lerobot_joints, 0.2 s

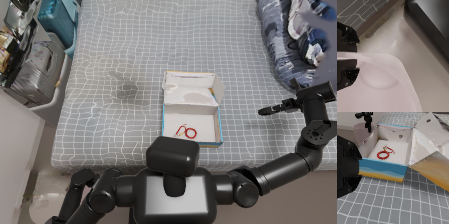R joints 62 -111 -50 -56 -59 62 94, 392 -495 819, 6 71 -70, 14 -70 -70, 0. L joints 45 39 16 -99 -74 -39 -54, 62 446 411, -10 5 -99, -76 64 11, 12. Camera -35 31 1757, 42 -2 -91, -2 -100 2
{"right_j1.pos": 62.4, "right_j2.pos": -111.3, "right_j3.pos": -50.4, "right_j4.pos": -55.6, "right_j5.pos": -58.9, "right_j6.pos": 61.9, "right_j7.pos": 93.7, "right_grip.pos": 0, "left_j1.pos": 45.2, "left_j2.pos": 38.7, "left_j3.pos": 16.5, "left_j4.pos": -99.3, "left_j5.pos": -74.4, "left_j6.pos": -39.0, "left_j7.pos": -54.4, "left_grip.pos": 15}

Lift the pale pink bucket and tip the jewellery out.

{"right_j1.pos": 62.4, "right_j2.pos": -111.3, "right_j3.pos": -50.4, "right_j4.pos": -55.6, "right_j5.pos": -58.9, "right_j6.pos": 61.9, "right_j7.pos": 93.7, "right_grip.pos": 0, "left_j1.pos": 33.4, "left_j2.pos": 37.9, "left_j3.pos": 5.6, "left_j4.pos": -83.0, "left_j5.pos": -84.3, "left_j6.pos": -37.5, "left_j7.pos": -45.2, "left_grip.pos": 0}
